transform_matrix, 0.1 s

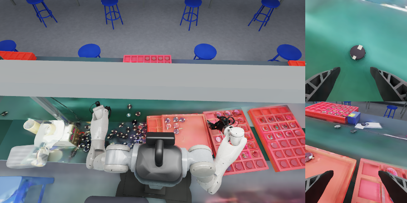R 354 -406 173, 75 29 -60, 38 -93 2, 82. L 469 476 59, 53 27 -80, 45 -89 0, 58. Camera -160 24 1283, 51 2 -86, 3 -100 0
right matrix: 0.551 0.375 0.745 0.354 0.239 -0.927 0.289 -0.406 0.799 0.019 -0.601 0.173; gripper: 0.082
left matrix: 0.716 0.455 0.529 0.469 0.364 -0.891 0.273 0.476 0.595 -0.003 -0.804 0.059; gripper: 0.058

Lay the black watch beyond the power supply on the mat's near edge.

left matrix: 0.652 0.584 0.484 0.501 0.474 -0.812 0.340 0.480 0.592 0.007 -0.806 0.052; gripper: 0.063
